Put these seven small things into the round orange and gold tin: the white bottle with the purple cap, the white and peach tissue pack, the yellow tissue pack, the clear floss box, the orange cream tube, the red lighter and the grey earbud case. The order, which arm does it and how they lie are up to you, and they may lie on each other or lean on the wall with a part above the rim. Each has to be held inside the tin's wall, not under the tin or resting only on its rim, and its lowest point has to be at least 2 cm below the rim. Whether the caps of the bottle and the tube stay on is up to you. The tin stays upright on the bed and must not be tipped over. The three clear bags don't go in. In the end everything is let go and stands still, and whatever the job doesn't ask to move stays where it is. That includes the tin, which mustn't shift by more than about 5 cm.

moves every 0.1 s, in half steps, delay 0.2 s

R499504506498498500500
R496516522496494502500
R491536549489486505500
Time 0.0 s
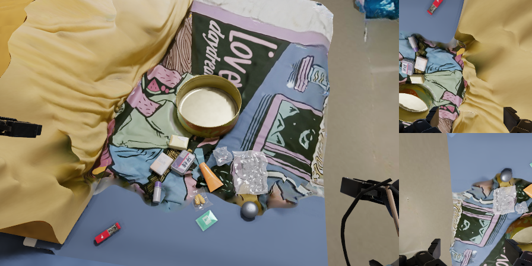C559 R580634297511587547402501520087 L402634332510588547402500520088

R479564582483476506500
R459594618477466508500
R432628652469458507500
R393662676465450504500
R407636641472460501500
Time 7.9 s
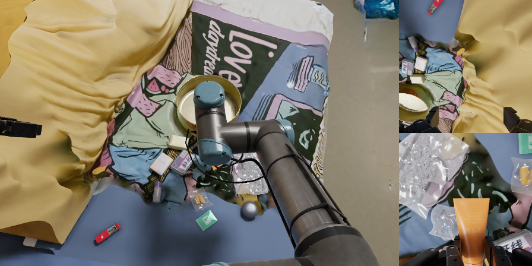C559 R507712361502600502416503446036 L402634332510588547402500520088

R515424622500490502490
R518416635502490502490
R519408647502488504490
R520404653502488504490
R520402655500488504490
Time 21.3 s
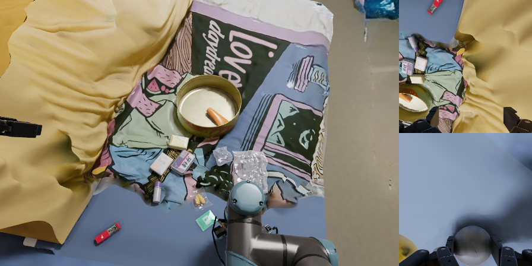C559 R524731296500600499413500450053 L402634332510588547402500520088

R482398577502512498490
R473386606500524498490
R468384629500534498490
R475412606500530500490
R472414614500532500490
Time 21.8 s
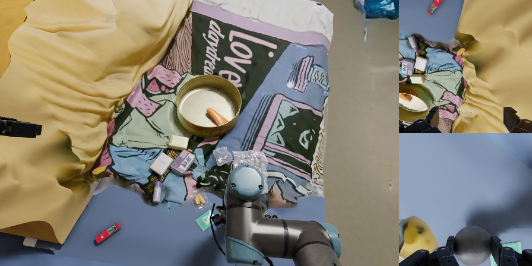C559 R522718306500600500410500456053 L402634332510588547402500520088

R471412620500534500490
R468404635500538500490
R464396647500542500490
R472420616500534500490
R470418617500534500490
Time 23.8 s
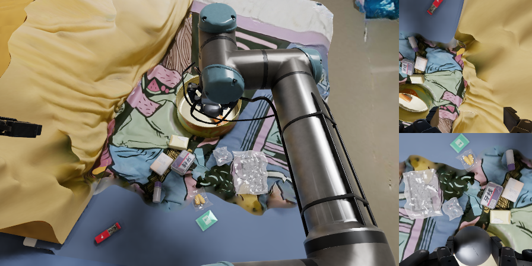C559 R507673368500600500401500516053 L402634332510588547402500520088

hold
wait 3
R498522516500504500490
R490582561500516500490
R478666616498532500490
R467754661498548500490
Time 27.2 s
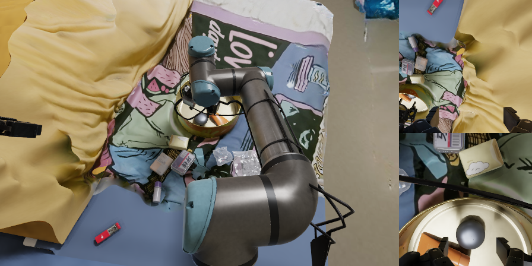C559 R499715399501600500413501550068 L402634332510588547402500520088

R599384402513492495500
R581416420511494495500
R585420416511494495500
R590420411511494495500
R599412402511492495500
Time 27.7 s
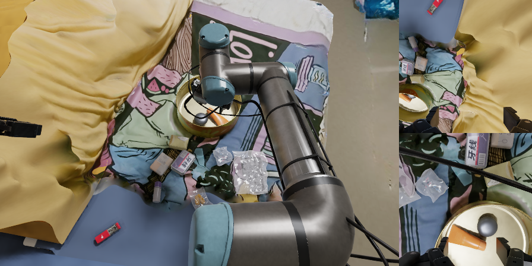C559 R511697387503600506411500546068 L402634332510588547402500520088

R606404392511492495500
R583426416508494497500
R585424414508494497500
R590422411509494495500
R599414402511492495500
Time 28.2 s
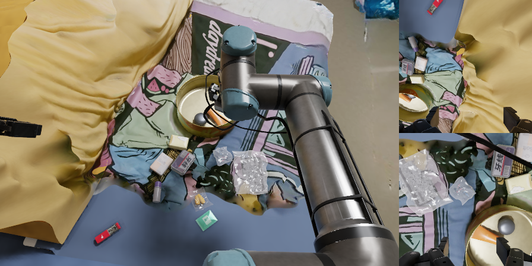C559 R524684373504599511410499543068 L402634332510588547402500520088

R606406394511492495500
R610400389513492495500
R585424414511494495500
R586424412508494497500
R588422409509494495500
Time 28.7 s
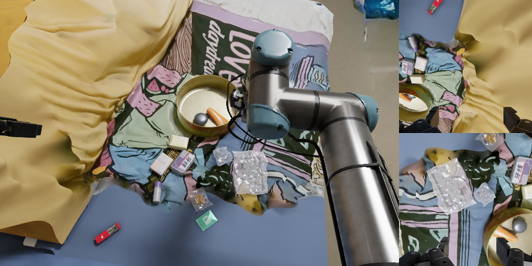C559 R539670359506598517408499539068 L402634332510588547402500520088

R597414400511492495500
R606406392511492495500
R610402387513492495500
R584424412508494497500
R586424412508494497500
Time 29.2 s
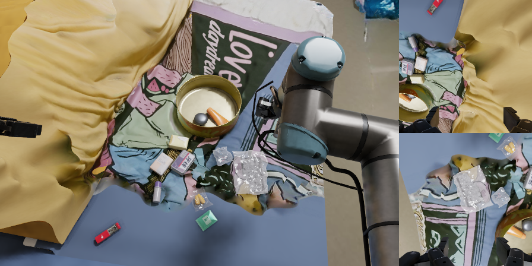C559 R554657344508597523407499536068 L402634332510588547402500520088

R586422410508494497500
R597414402511492495500
R604406392511492495500
R581426416508494497500
R556450442506496497500
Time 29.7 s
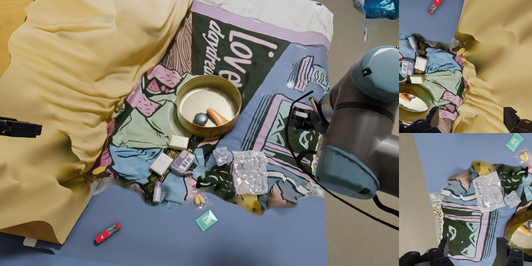C559 R567645330509596528405499532068 L402634332510588547402500520088

R532472467
R516486484
R507494493
R504498496
hold
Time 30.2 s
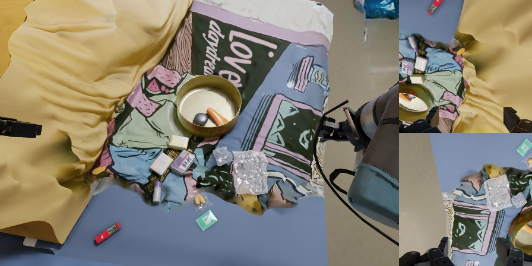C559 R574638323509595531405499531068 L402634332510588547402500520088

hold
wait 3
L509508507498502500500
L535532528494506503500
L575568556485512506500
L622616585477520510500
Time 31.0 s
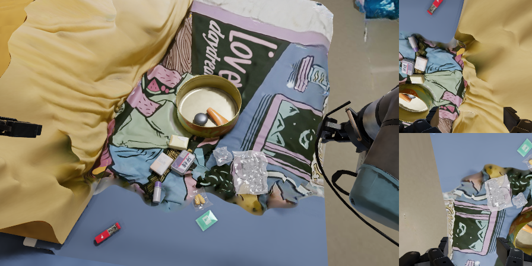C559 R574638323509595531405499531068 L403635332510588547402500520088

L664670604468528515500
L640648583473524511500
L664686582468528515500
L682724569466532519500
L647686552472526515500
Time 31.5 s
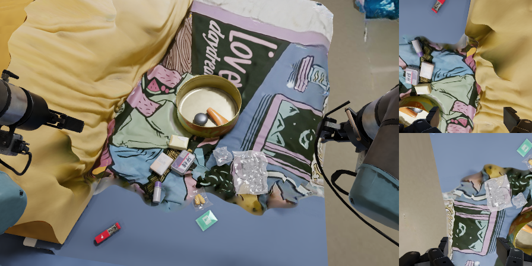C559 R574638323509595531405499531068 L422653345510594534405498531088

L663724539468530517500
L616668522476522514500
L629704512472526515500
L631726496470526517500
L603686493476522514500
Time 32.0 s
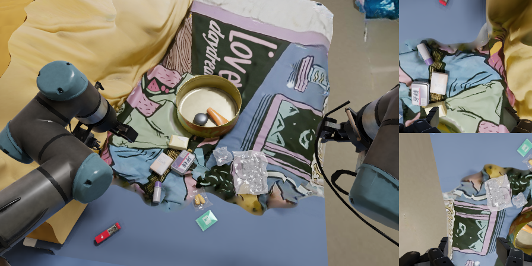C559 R574638323509595531405499531068 L444683352505598518411497545088

L600694482476522514500
L583676475478520514500
L567646475483516512500
L546606479487512509500
L528566487491508505500
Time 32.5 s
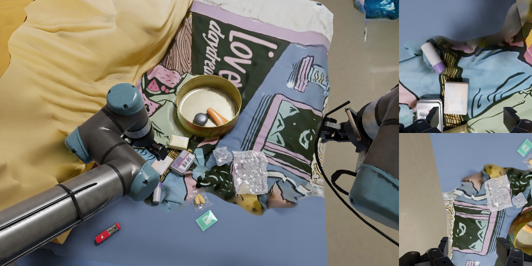C559 R574638323509595531405499531068 L460712350499600505417496555088

L513536491496504504500
L507518495
L502508498
L500504498
hold
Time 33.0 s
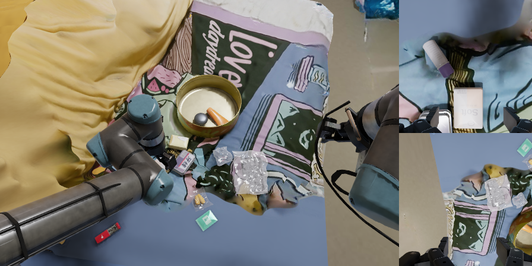C559 R574638323509595531405499531068 L463719349497600502419496558088

hold
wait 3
L500508500500500498495
L500516502500500498495
L500524502500500498495
L500528502
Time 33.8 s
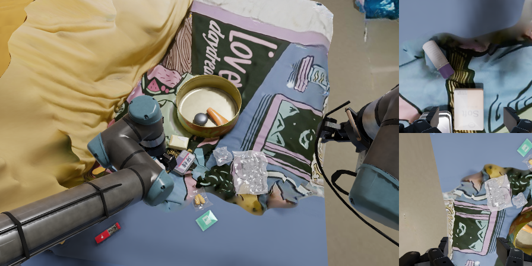C559 R574638323509595531405499531068 L463720349497600502419496558088

L500528500
L500526500
L500524500
L500522500
L500520500
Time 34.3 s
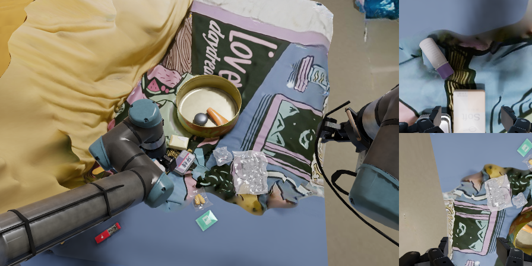C559 R574638323509595531405499531068 L463724349497600502419497558083

L500518500
L500516500
L500514500
L500514500
L500512500
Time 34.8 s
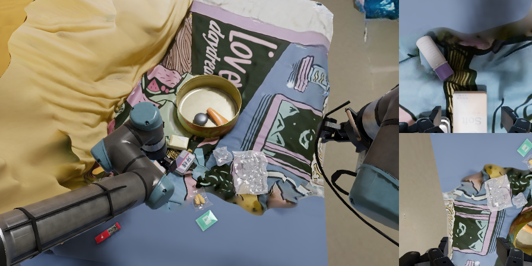C559 R574638323509595531405499531068 L463727349497600502419497558083

L500512500
L500510500
L500510500
L500508500
L500508500
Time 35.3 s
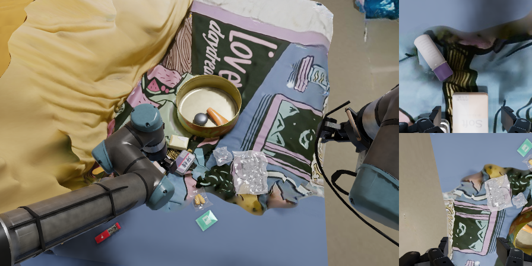C559 R574638323509595531405499531068 L463728349497600502419497558083

L500508500
L500508500
L500510500
L500510500
L500510500
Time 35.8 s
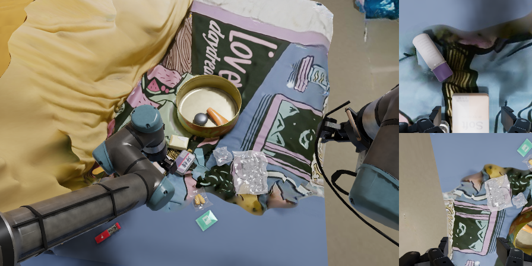C559 R574638323509595531405499531068 L463730349497600502419497558083

L500508500
L500506500
hold
hold
hold
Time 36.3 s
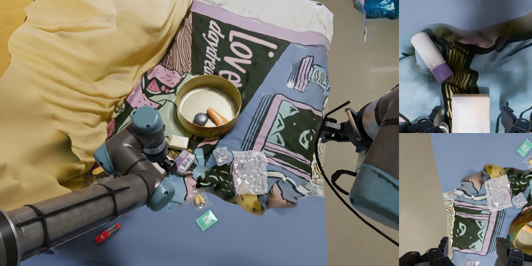C559 R574638323509595531405499531068 L463731349497600502419497558083

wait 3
L500498502500498500460
L500498500500498500460
L500498500500498500460
hold
L500496500500500500460
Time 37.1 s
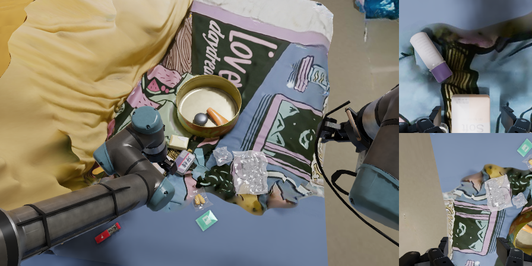C559 R574638323509595531405499531068 L463731349497600502418497558070

L502496502500500500460
L502496502500500500460
L502496502500500500460
L502450502500500500460
L504406504
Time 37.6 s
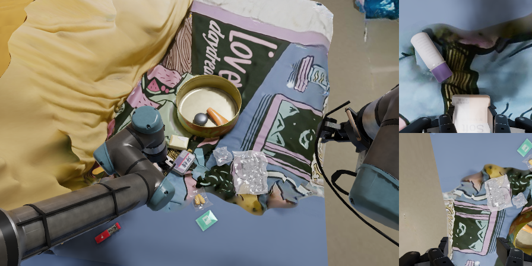C559 R574638323509595531405499531068 L463731349497600502418497557046

L529384533500506500490
L554376564500512500490
L577380591500518500490
L591386608500520500490
L573418588500516500490
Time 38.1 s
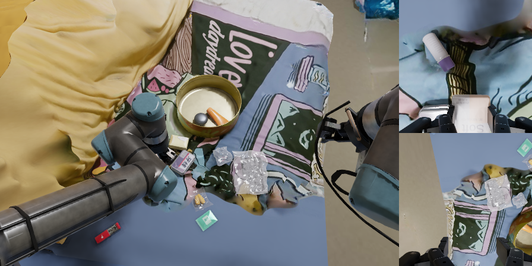C559 R574638323509595531405499531068 L468716354498600502420497560046

L577422593500518500490
L580420597500518500490
L589414608500520500490
L598406617498522500490
L602402621498522500490
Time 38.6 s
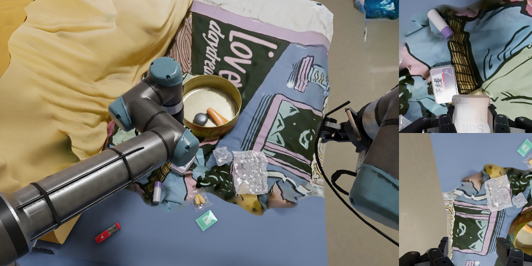C559 R574638323509595531405499531068 L480702369498600502426497567046

L579426593498518500490
L581426593498518500490
L582424597500518500490
L591416608500520500490
L598408617500522498490
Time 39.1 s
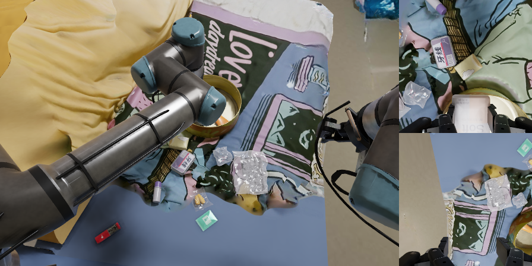C559 R574638323509595531405499531068 L494689385499600502433498574046

L602404621500522498490
L577428593498518500490
L552454562498512500490
L529478533498508500490
L512494515
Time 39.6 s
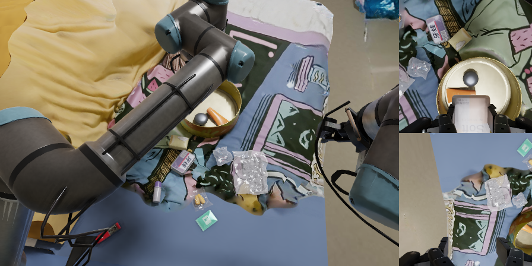C559 R574638323509595531405499531068 L508675401500600502441498581046

L507502507
L504506504
L502506502
L500506500
hold
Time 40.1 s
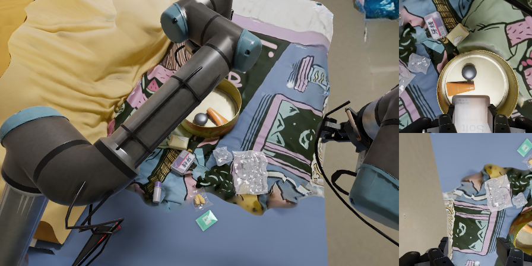C559 R574638323509595531405499531068 L509674403500600502442498582046

hold
hold
hold
L500496500
L500494500
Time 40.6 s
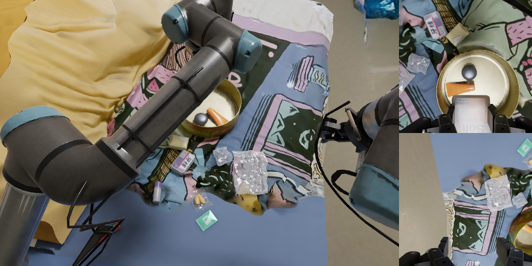C559 R574638323509595531405499531068 L509675403499600501442499582046

L511526511502502500490
L534610538500510500490
L559720567500520500490
L554714562498518500490
L561786571498524500490
L543722551498520500490
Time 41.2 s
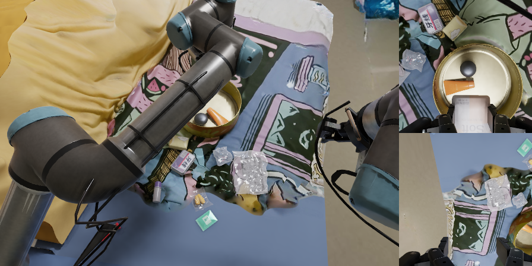C559 R574638323509595531405499531068 L514689408500600502446498584046

L539754548498522500490
L530726537498520500490
L519674526500514500490
L512618515500510500490
L505570507
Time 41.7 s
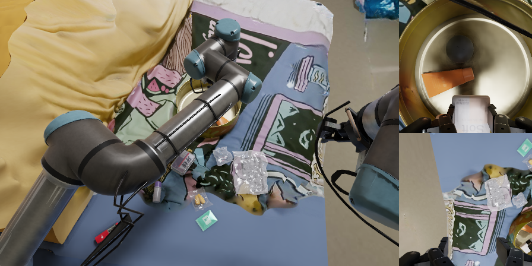C559 R574638323509595531405499531068 L520723416501600501455499589046

L502538502
L500522500
L500514500
L500510500
L500506500
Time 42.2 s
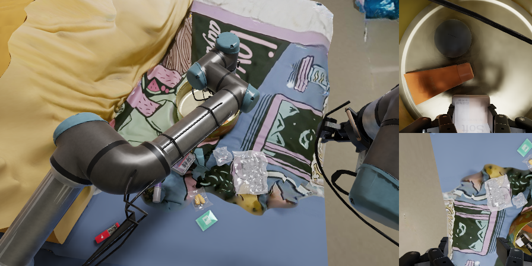C559 R574638323509595531405499531068 L521731416501600502457499590046

hold
hold
L500496500
L500496500
hold
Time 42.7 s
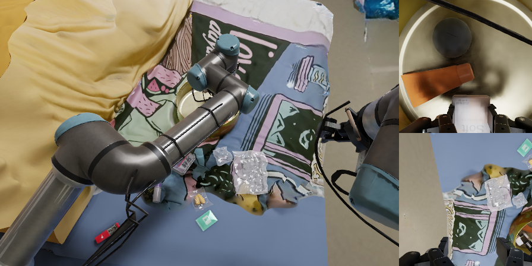C559 R574638323509595531405499531068 L521732416501600501458499591046

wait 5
L500496500500500500534
L500498500500500500534
L500500500500500500534
L500500500500500500534
L500460500500500500530
L500420500500500500515
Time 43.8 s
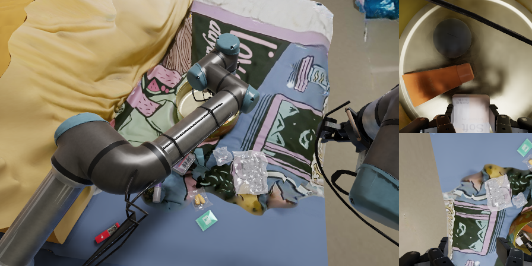C559 R574638323509595531405499531068 L521732416501600501458499591065

L486396476500486500500
L475382455498472500500
L459384429498458500500
L449392410498450500500
L442396397498444500500
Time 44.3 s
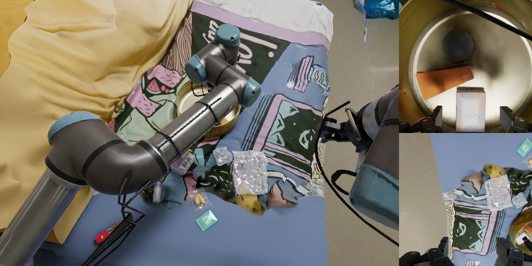C559 R574638323509595531405499531068 L519719413501600501451499587080

L439398393498442500500
L452424417498456500500
L466448442500470500500
L481472466500482500500
L492488483500492500500
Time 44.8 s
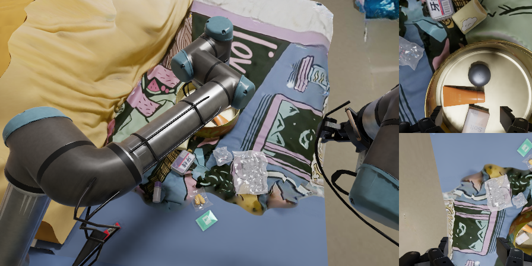C559 R574638323509595531405499531068 L511704400500600500430500571080

L497496492
L498500496
hold
hold
hold
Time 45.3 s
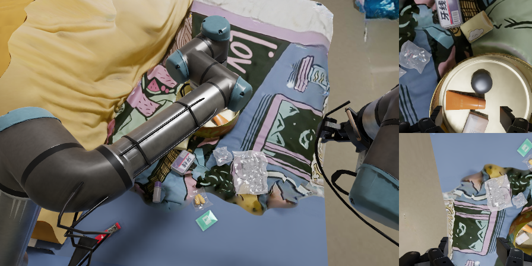C559 R574638323509595531405499531068 L510702397500600500427500569080

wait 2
L498502496
L494510483500496500500
L486520460500494500500
L475532433500490500500
L460546405500486500500
L444558380500482500500
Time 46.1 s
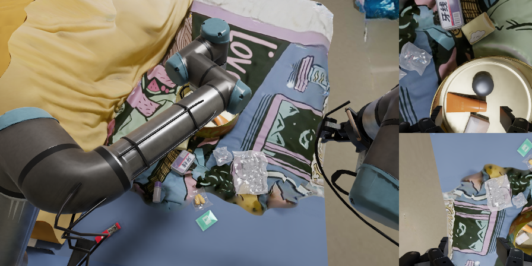C559 R574638323509595531405499531068 L509704395500600500426500568080

L428568360500480500500
L414574344500478500500
L402578337500478500500
L397576336498480500500
L397570348498482500500
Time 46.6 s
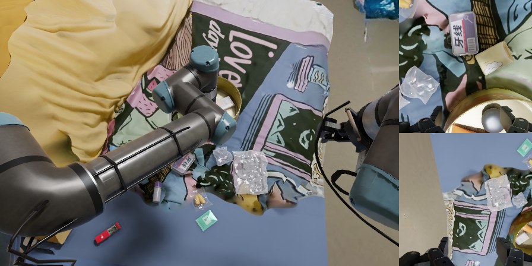C559 R574638323509595531405499531068 L499713375500600500420500561080

L407560368498484500500
L426546400500488500500
L451530434500492500500
L470518461
L484508480
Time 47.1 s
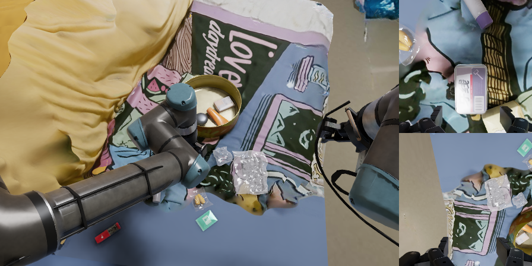C559 R574638323509595531405499531068 L486723355500600500416500554080

L493504491
L496502496
hold
hold
hold
